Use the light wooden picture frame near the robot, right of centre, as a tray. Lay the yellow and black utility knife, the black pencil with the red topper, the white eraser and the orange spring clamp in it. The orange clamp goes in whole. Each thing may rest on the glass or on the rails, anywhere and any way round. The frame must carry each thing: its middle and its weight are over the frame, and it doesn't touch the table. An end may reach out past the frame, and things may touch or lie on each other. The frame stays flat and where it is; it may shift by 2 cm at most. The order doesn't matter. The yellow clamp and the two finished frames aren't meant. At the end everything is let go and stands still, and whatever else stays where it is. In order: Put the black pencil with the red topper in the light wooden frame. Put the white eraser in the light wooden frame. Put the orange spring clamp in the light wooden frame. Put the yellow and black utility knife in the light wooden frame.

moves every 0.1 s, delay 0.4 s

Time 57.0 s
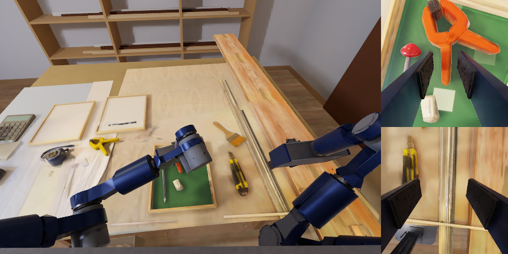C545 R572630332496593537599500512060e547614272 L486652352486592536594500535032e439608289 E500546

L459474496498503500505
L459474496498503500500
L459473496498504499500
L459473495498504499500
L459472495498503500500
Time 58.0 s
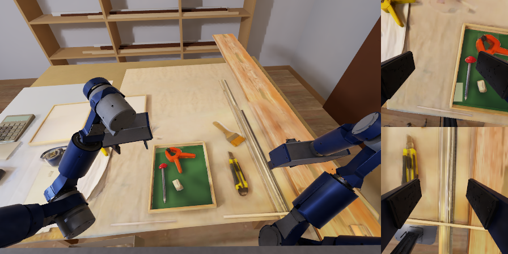C545 R572630332496593537599500512060e547614272 L445622346493595530598501521085e422606296 E500546

L477484498
L493495500
Le495499501
hold
hold
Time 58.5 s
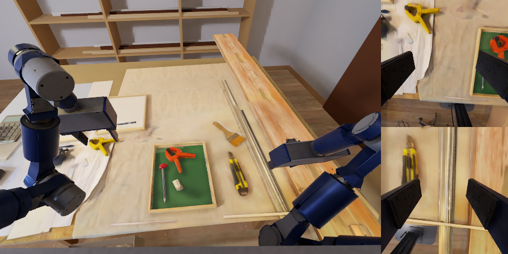C545 R572630332496593537599500512060e547614272 L427610344495596528599500516085e414601302 E500546

R498501503e501500501
R492503509499499501500e503501502
R483506516498497502500e506501505
R475509520496497502500e509502506
R469514521494497502500e511502507
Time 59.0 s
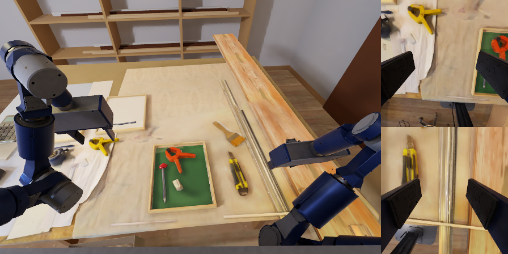C545 R572630333496593537599500512060e547614272 L426609344495596527599501516085e412600302 E500546

R465518520493497501500e512502508
R464522516492498500500e513502508
R467526511491499498500e514502508
R472528505490500497500e514501509
R478528500490501496500e513501508
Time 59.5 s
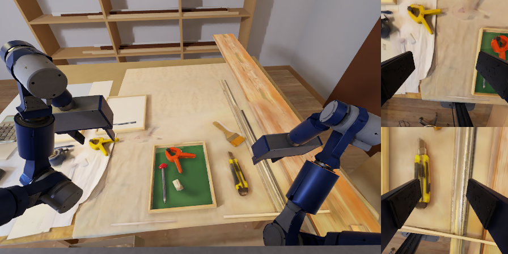C545 R560635341491595530599504516060e551615275 L426609344495596527599501515085e412600302 E500546

R484526497492502495500e511501506
R490521496494502496500e509501504
R495513497496501498500e505500503
R499504499e502500501
hold
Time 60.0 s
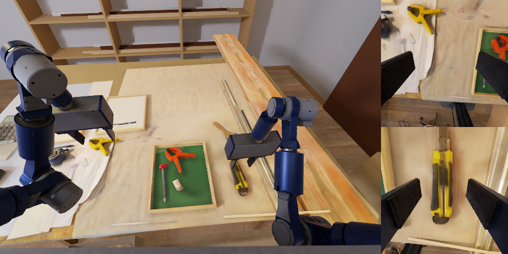C545 R545649344495599513599503514060e558615279 L426609344495596527599501515085e412600302 E500546

hold
hold
hold
R501505498
R503511497500501500500
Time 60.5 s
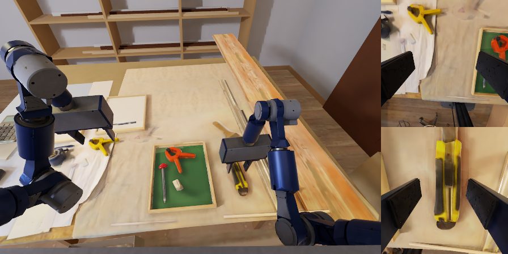C545 R543654343498600509599501513060e560616279 L426609344495596527599501515085e412600302 E500546

R504514496
R503508497
R501506499
R500508500
R500505500500501499476
R500501499500501499476
R501500500500500500489
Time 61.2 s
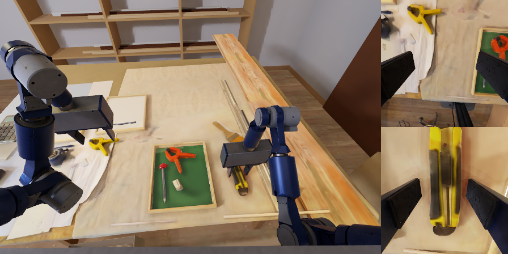C545 R544658342498600509599501512060e561618277 L426609344495596527599501515085e412600302 E500546

R500500500500500500495
R500500500500500500495
R500500500500500500495
R500495500500500500505
R500491500
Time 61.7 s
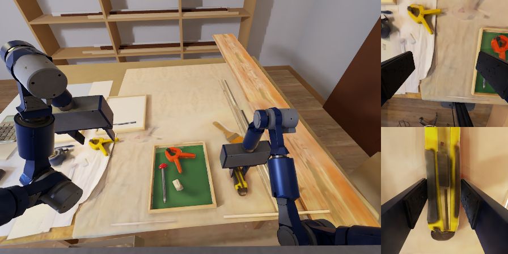C545 R544660342499600509599500511041e561618277 L426609344495596527599501515085e412600302 E500546

R500483500
R500474500
R483471499501506500500
R466472497501513500500
R458472495500514501500
R459473495500514501500
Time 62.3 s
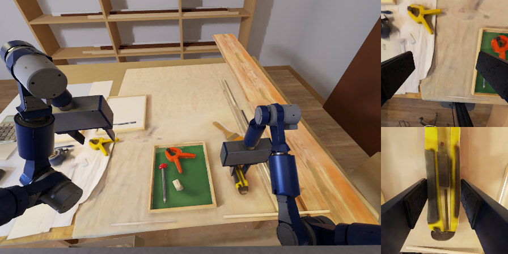C545 R544654342499600508599500511041e558615278 L426609344495596527599501515085e412600302 E500546

R476484497500507500500
R493494499
hold
hold
hold
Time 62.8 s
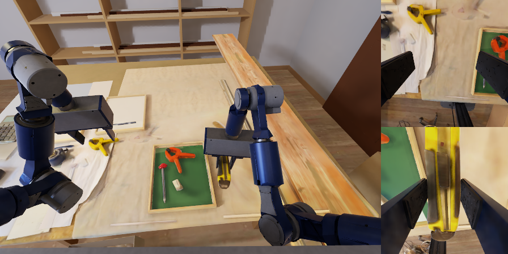C545 R527641340500600510599501490041e548607280 L426609344495596527599501515085e412600302 E500546

R496499502e501499501
R487497505502499501500e503498504
R475495508504498502500e506497508
R465495508505498502500e509494512
R461497505504499502500e511492515
R462502500503500502500e513490517
R466507496501501501500e514489518
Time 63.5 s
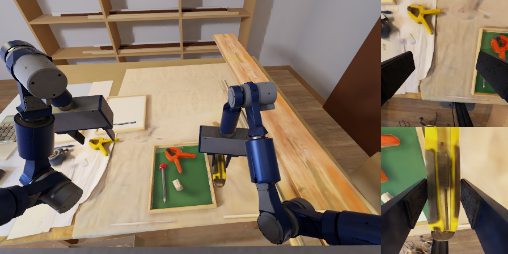C545 R523640341500599511600501490041e547605282 L426609344495596527599501515085e412600302 E500546

R474512492498503500500e514486519
R484516490497506499500e514486518
R493518490496508498500e513487516
R499517492496508497500e511488513
R503513494497507497500e508490510
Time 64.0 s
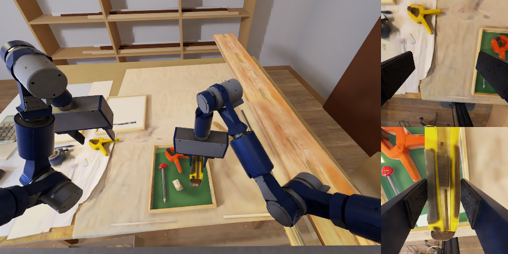C545 R503642340496599514599505488041e554600290 L426609344495596527599501515085e412600302 E500546

R503508497498504499500e506494506
R502503500e503498502
R501500500
hold
hold
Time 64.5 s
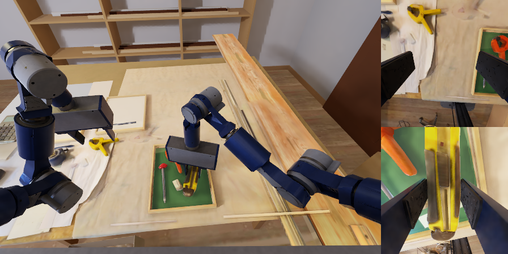C545 R502650336502600509597500477041e559595296 L426609344495596527599501515085e412600302 E500546

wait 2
R499506499
R499511498
R499513497
R500508498
R500508499
R500510500
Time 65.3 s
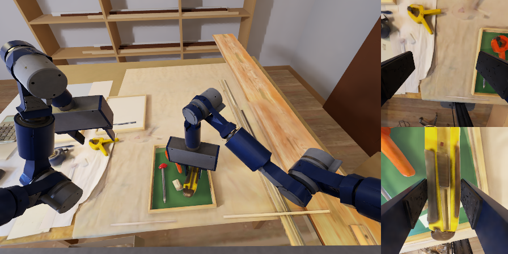C545 R502651336501600508597501476041e560595297 L426609344495596527599501515085e412600302 E500546

R500508500
R500506500
R500503500500500500515
R500501500500500500516
R500500500500500500507
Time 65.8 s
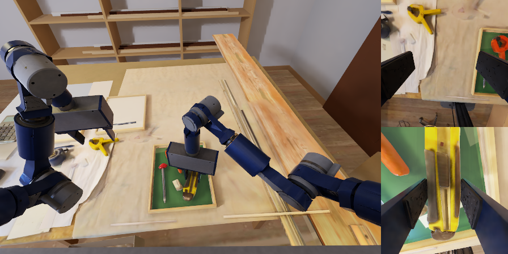C545 R501657335501600508597501476041e560598295 L426609344495596527599501515085e412600302 E500546

hold
hold
hold
R500495500
R500491500
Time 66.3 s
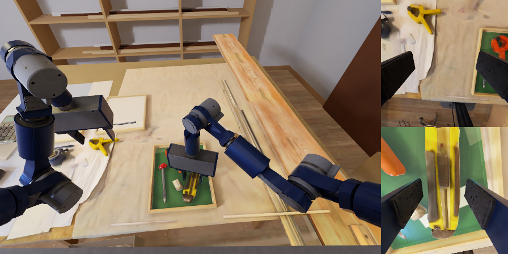C545 R501658335501600508597501476056e560598295 L426609344495596527599501515085e412600302 E500546

R500482500
R500475500
R516472501502497500531
R533473501503494499531
R541475501503494499511
R540474500503494500500
R540474501504493499500
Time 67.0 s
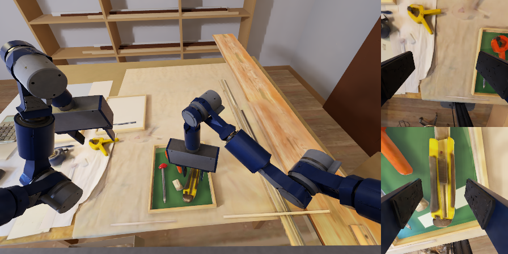C545 R503650335501600509597501477066e561596297 L426609344495596527599501515085e412600302 E500546

R541474501504493499500
R524485500502496500500
R507496500
hold
hold
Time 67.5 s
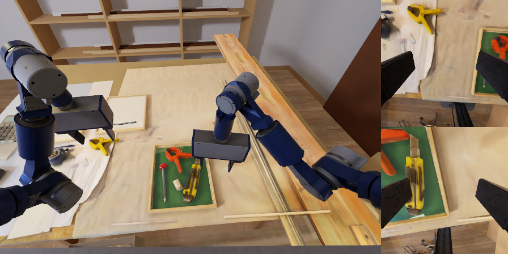C545 R525635336501599516599501490086e576597301 L426609344495596527599501515085e412600302 E500546

hold
hold
hold
hold
hold
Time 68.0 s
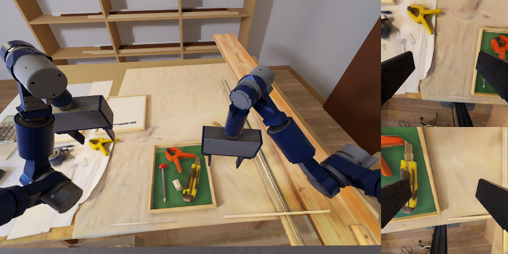C545 R527633336501599516600501490086e580597302 L426609344495596527599501515085e412600302 E500546

hold
hold
hold
hold
hold
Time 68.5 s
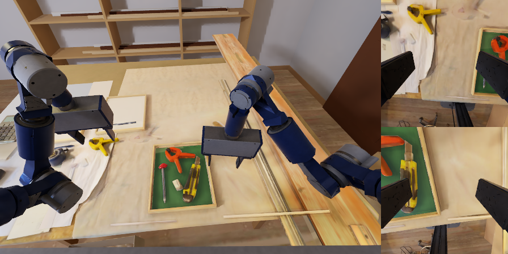C545 R527633336501599516600501490086e580597302 L426609344495596527599501515085e412600302 E500546

hold
hold
hold
hold
hold
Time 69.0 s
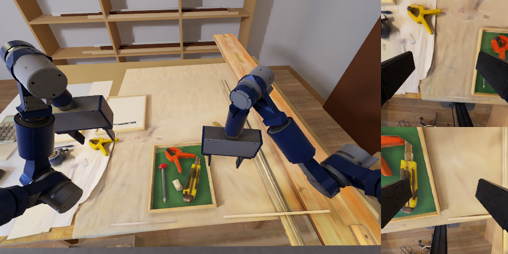C545 R527633336501599516600501490086e580597302 L426609344495596527599501515085e412600302 E500546

done
